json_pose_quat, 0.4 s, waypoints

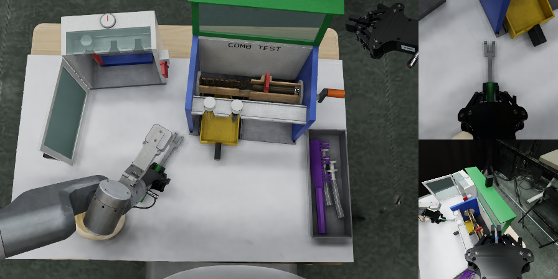R 509 -192 400, 47 73 -49, 84 -54 0, 4. L 320 162 54, 40 -22 -89, -49 -87 -1, 15. Camera 176 40 1036, 22 0 -98, 1 -100 0
{"right": {"position": [0.509, -0.192, 0.400], "rotation": [0.241, -0.759, -0.413, -0.443], "gripper": 0.004}, "left": {"position": [0.320, 0.162, 0.054], "rotation": [0.057, 0.939, -0.250, 0.228], "gripper": 0.015}}

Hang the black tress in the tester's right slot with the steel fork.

{"right": {"position": [0.509, -0.192, 0.401]}, "left": {"position": [0.319, 0.161, 0.043], "rotation": [0.059, 0.939, -0.250, 0.227], "gripper": 0.000}}
